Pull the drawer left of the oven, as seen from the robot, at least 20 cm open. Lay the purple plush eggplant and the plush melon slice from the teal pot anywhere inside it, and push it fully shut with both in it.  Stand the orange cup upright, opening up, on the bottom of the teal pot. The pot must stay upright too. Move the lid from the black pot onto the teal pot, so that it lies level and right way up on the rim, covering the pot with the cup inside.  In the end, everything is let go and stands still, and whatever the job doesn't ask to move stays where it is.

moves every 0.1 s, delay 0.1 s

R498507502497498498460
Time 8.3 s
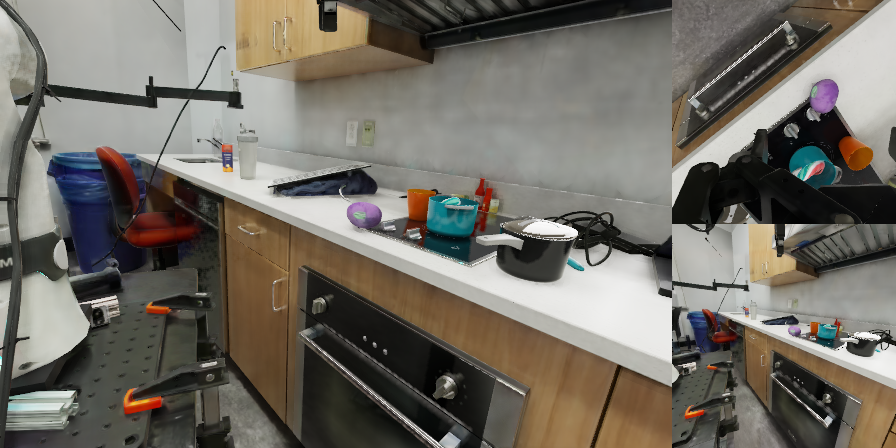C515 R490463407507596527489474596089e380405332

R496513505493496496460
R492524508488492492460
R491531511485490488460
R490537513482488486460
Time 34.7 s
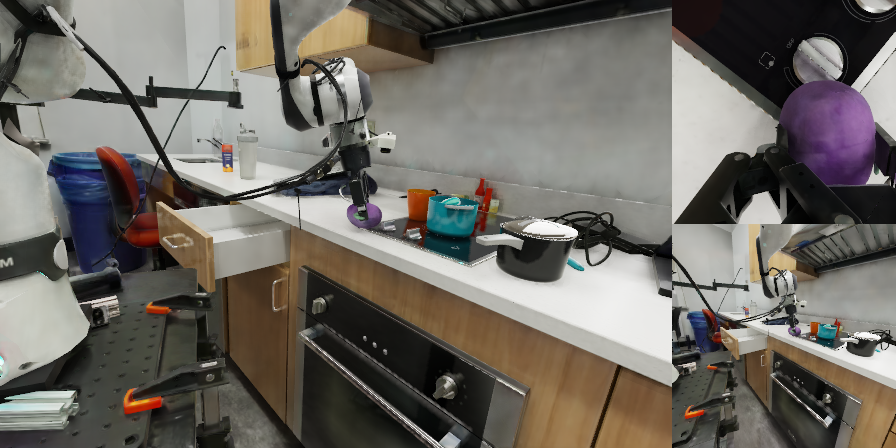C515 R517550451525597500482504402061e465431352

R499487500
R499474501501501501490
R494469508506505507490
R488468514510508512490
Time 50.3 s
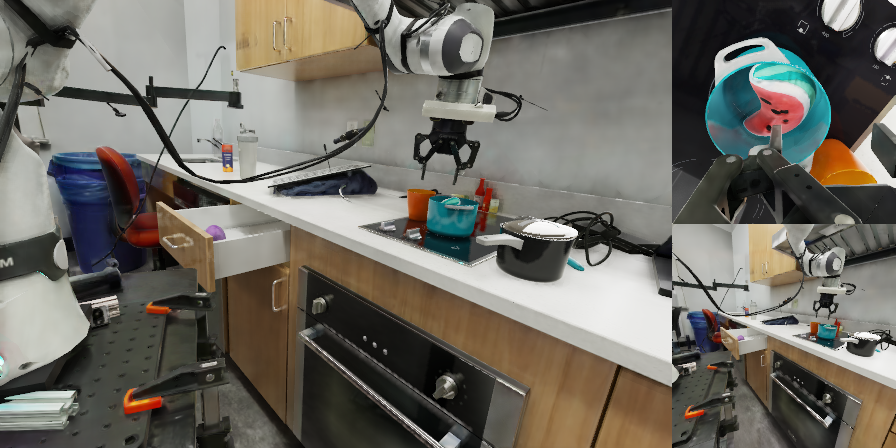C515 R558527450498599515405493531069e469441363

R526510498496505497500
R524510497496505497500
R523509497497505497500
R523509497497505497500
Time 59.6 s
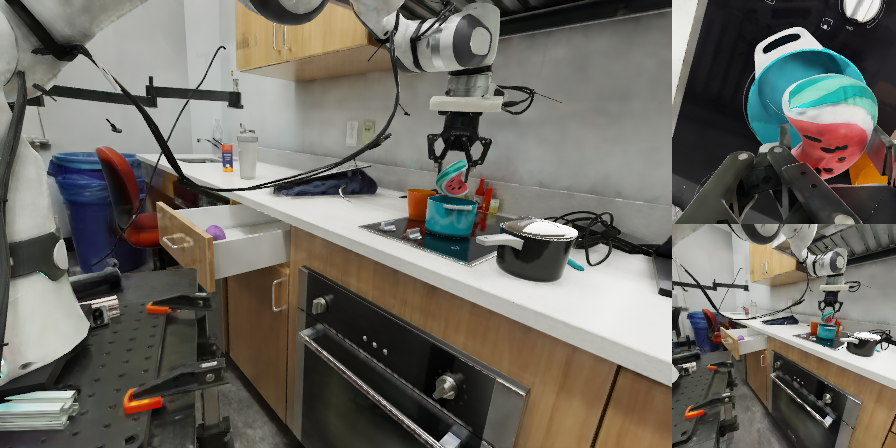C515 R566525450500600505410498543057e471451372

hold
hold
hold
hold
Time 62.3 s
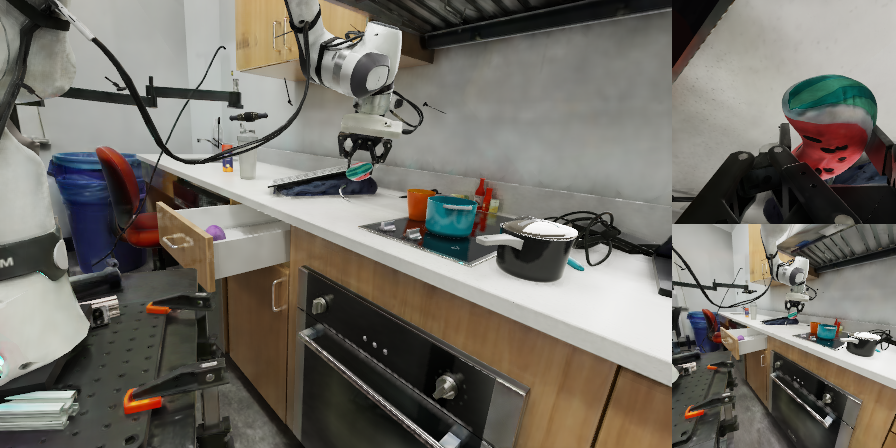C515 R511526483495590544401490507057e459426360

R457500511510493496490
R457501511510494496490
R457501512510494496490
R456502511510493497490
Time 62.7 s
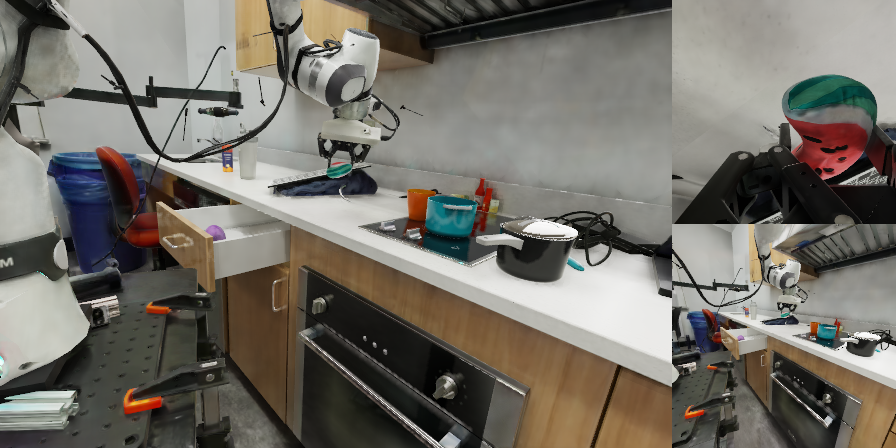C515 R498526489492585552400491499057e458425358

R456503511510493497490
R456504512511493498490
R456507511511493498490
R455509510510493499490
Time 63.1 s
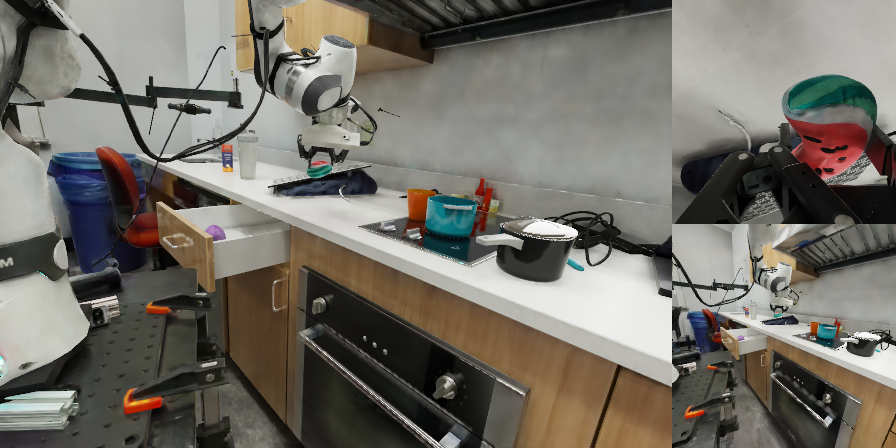C515 R483527493489580559401494490057e459425357

R455510509510493499490
R455512507509494499490
R455514505508494499490
R455515504507494498490
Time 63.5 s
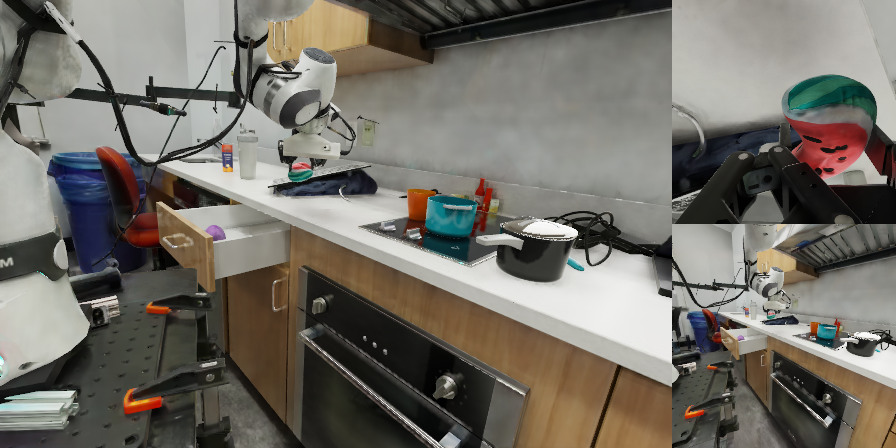C515 R469531495484576563402494483057e461427358

R455518502505494498490
R455520500504494498490
R457522498503494498490
R460526496501494497490
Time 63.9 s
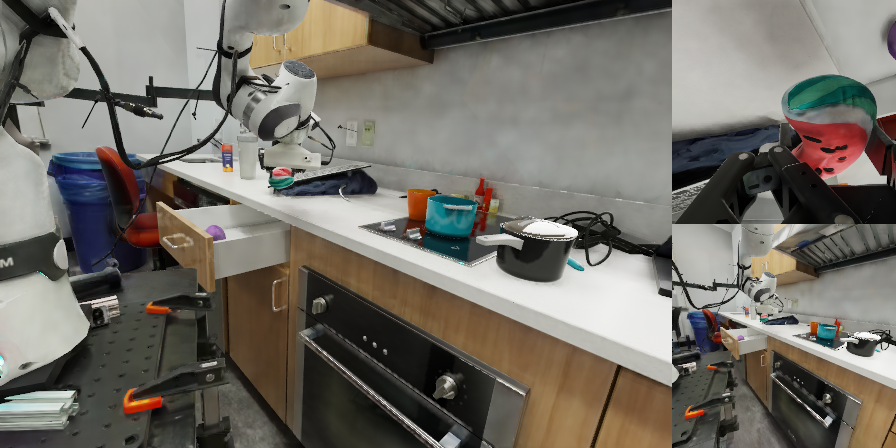C515 R455536495479574564403493476057e462430360

R462529494500494497490
R463530494499495497490
R465532493498495497490
R467534493497495497490
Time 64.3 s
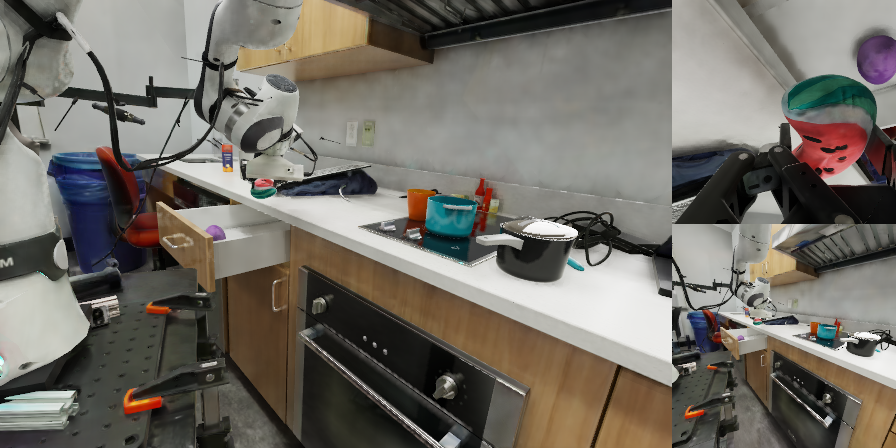C515 R443544493475575561405492471057e461431365

R469535493497495498490
R472537494495495498490
R474539495494495499490
R475541496493495499490
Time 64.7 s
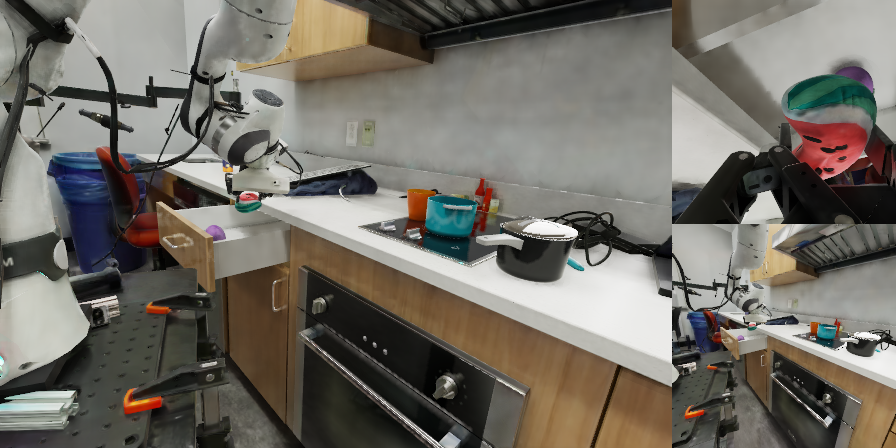C515 R433555489472579554407491465057e459433372

R478543499492496500490
R481546502490495500490
R484547504488496501490
R490534506491498500490
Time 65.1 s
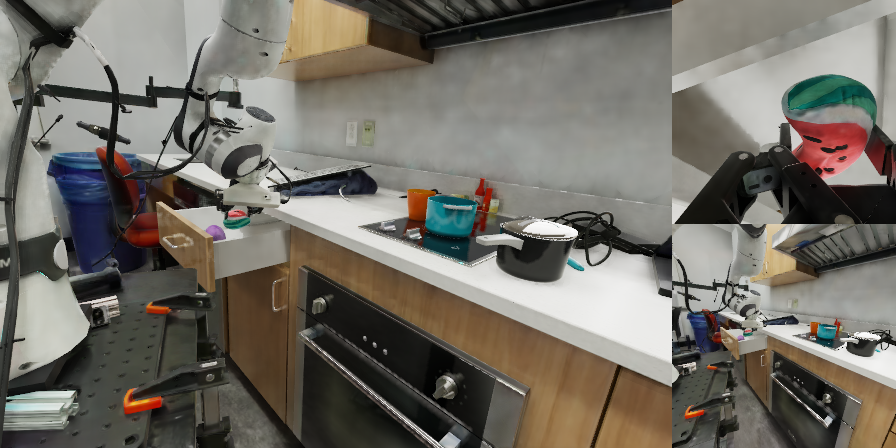C515 R425568487469584545409487461057e457437380

R493531509493499500490
R496529509494499500490
R497530508494500501490
R497528507494500501490
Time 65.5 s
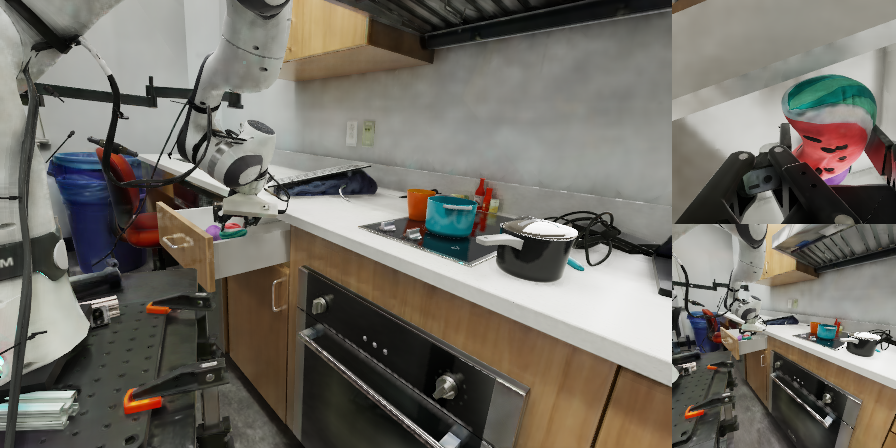C515 R422577487467586537411483458057e456441387

R498524507495501500490
R498521507497501500490
R499517507
R499515506
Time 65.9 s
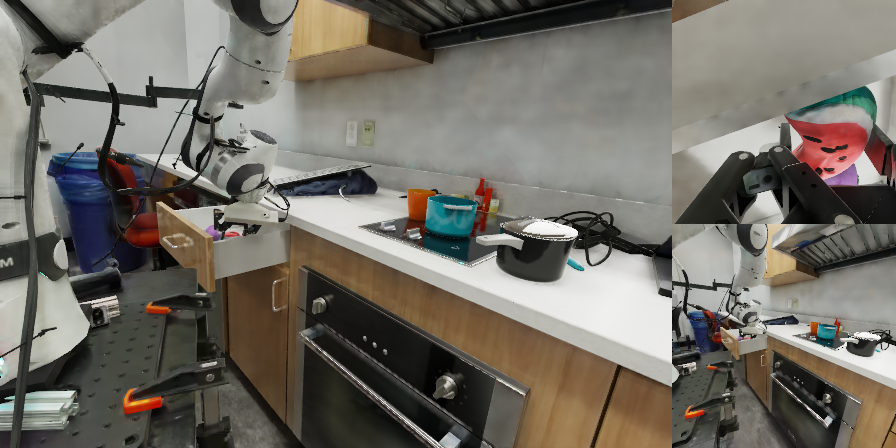C515 R422583488465587534411481458057e456445390

R499514505
R500514505
R499514505
R500512505
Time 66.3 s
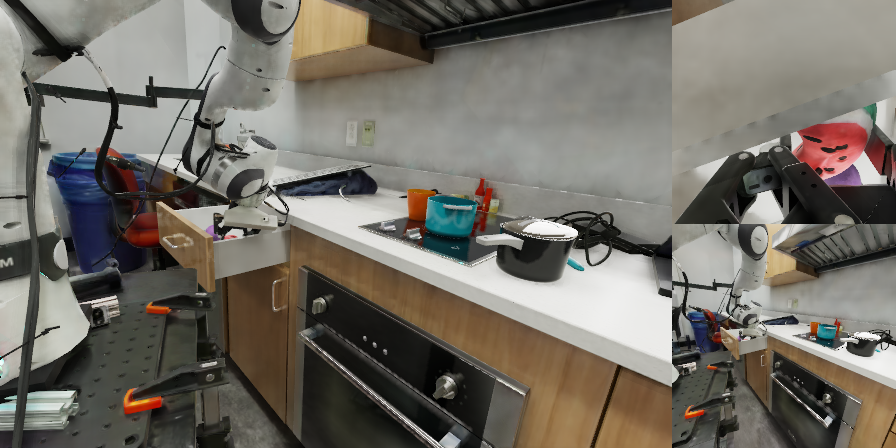C515 R421586489465587533411480459057e456448392

R500509504
R501506504
R502505504
R502504504
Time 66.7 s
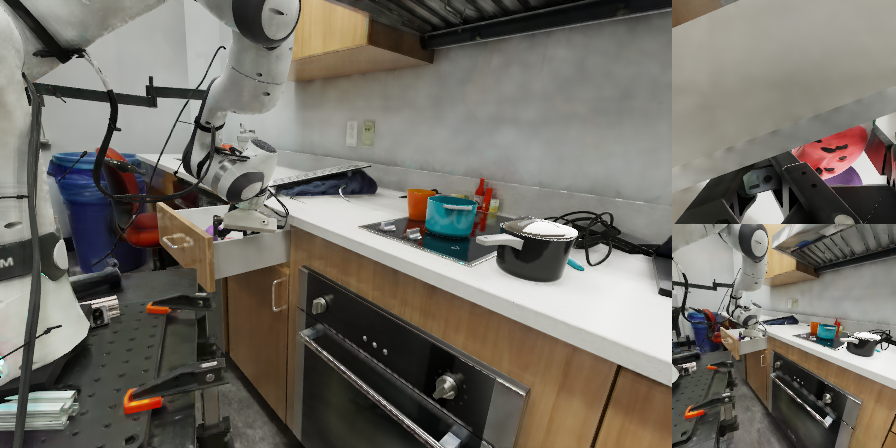C515 R421588489464587533411479459057e456449393

R502504504
R501503503
R500502503
R500501502
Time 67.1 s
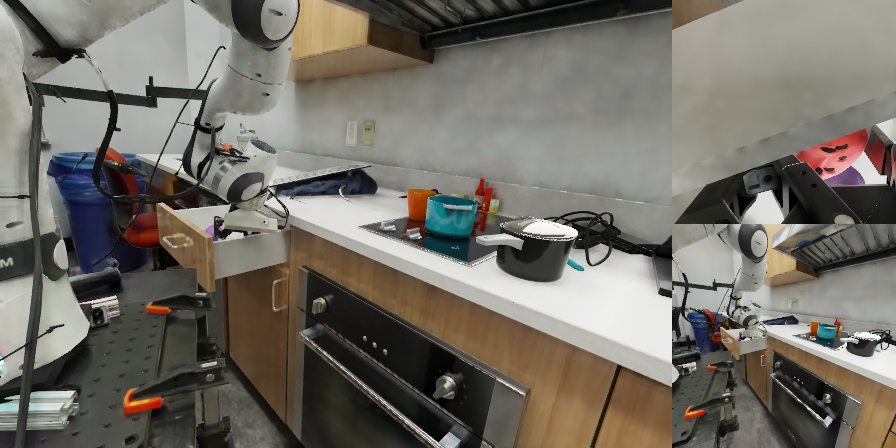C515 R421589490465588533411480459056e455449394

hold
hold
hold
hold
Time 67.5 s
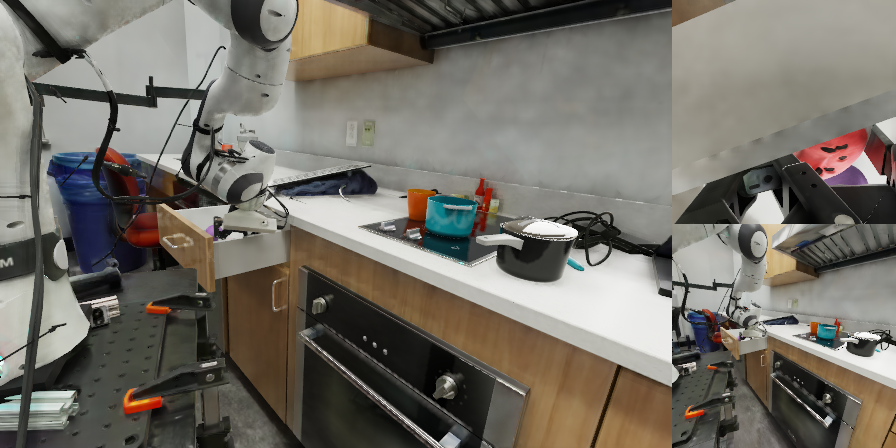C515 R421589490466588533411481459056e455450394

hold
hold
R500499499500500500533
R500499499500500500533
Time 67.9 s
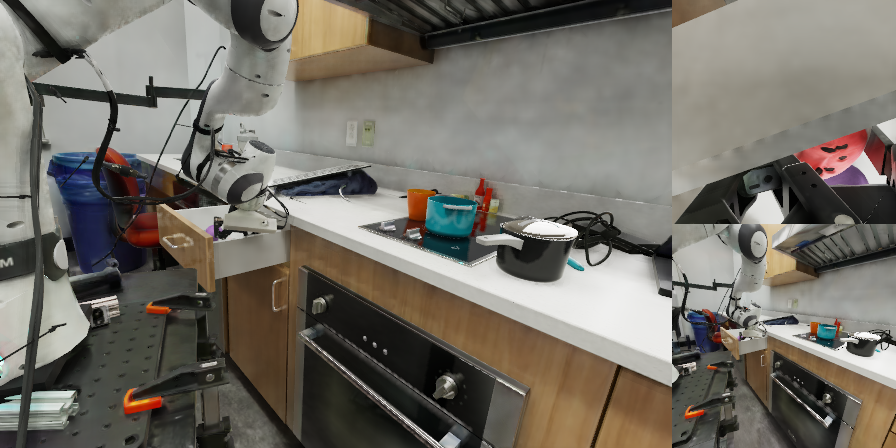C515 R421589490466588533411481459056e455450394

R500499499500500500533
R500499499500500500525
R500499499500500500517
R500500499500500500508
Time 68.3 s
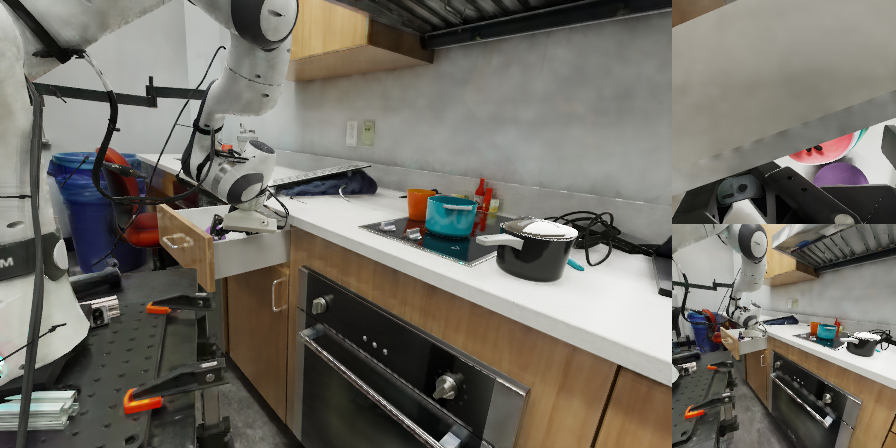C515 R421589490466588534411481459085e455450394

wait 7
R504487494
R509475490
R515457481501495498500
R520443472503489495500
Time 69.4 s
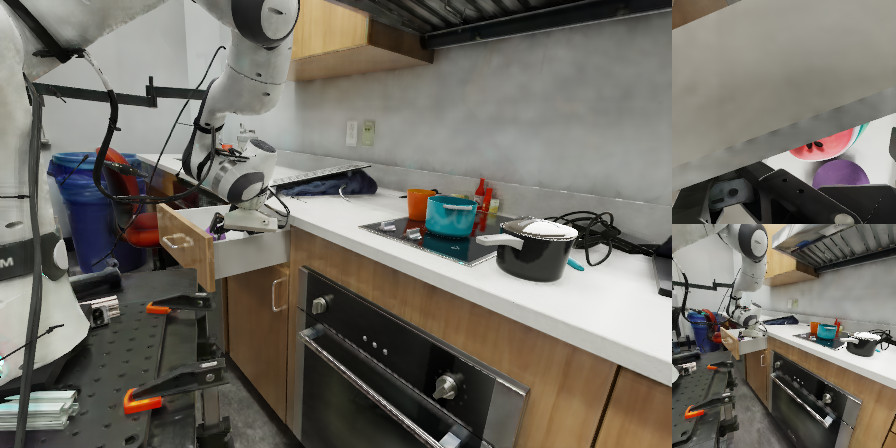C515 R422587490466588535410481460089e456448392

R520439455501481492460
R519442441499476489460
R514454435496475488460
R509465434494477488460
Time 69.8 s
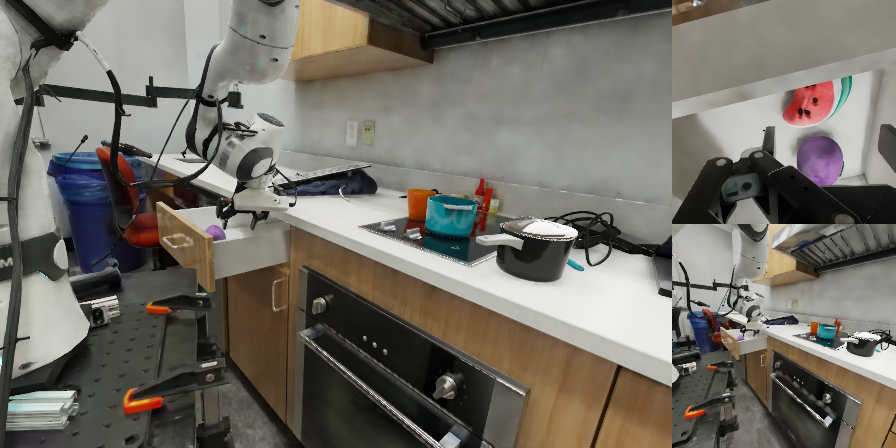C515 R428571482466588534416488447073e458437379

R505474438493479488460
R503480440492480487460
R502484441492480486460
R503487447492482487460
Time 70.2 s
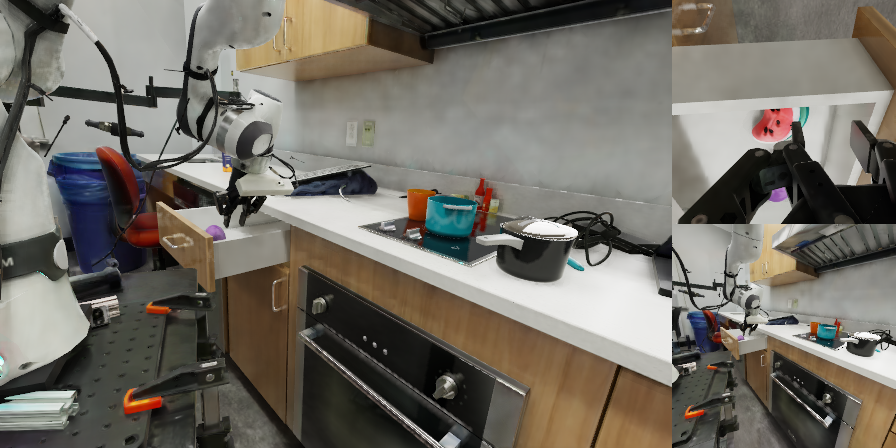C515 R430564466470592524426493433036e454425368

R503491446491481485469
R503493445490479482479
R503494458492484485487
R502497460493483483500
